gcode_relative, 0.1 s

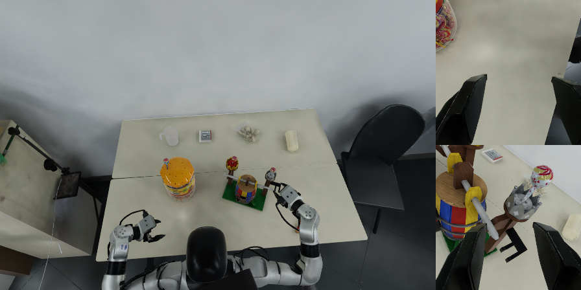R 293 -282 247, 83 41 -38, 54 -77 34, 38. L 188 208 135, 28 -72 -64, -93 -38 2, 56. Camera -106 -13 1159, 57 -3 -82, -5 -100 0

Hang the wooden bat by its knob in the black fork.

T1 G91 G1 X-3.3 Y-0.8 Z-4.1 A-2.8 B0.9 C2.7 S38.9
T2 G91 G1 X0.0 Y0.0 Z0.0 A0.0 B0.0 C0.0 S56.3
